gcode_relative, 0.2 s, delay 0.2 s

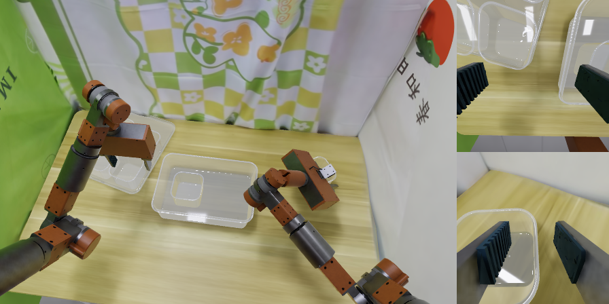R 546 -254 66, 41 -59 -70, -85 -52 -6, 41. L 497 290 141, 1 -1 -100, 0 -100 1, 88. Camera 67 -24 953, 52 6 -85, 12 -99 0

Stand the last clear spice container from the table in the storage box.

T1 G91 G1 X-0.2 Y0.0 Z-5.2 A-0.1 B-0.1 C0.3 S0.0
T2 G91 G1 X0.0 Y0.0 Z0.0 A0.0 B0.0 C0.0 S88.0
